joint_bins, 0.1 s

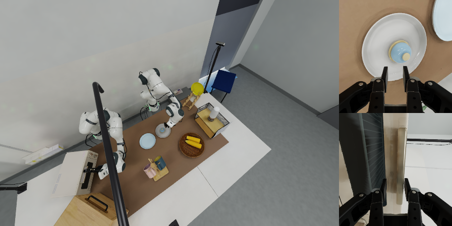R joints -108 -66 105 -109 -15 92 20, 471 -505 168, -46 -88 -10, -2 -10 99, 36. L joints -7 2 7 -123 -20 108 36, 472 340 120, -24 -32 -92, -37 -84 39, 27. Camera 972 78 1283, -46 28 -84, 54 84 -2

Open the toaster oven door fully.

128 128 128 128 128 128 128 0 130 123 130 125 134 128 126 77
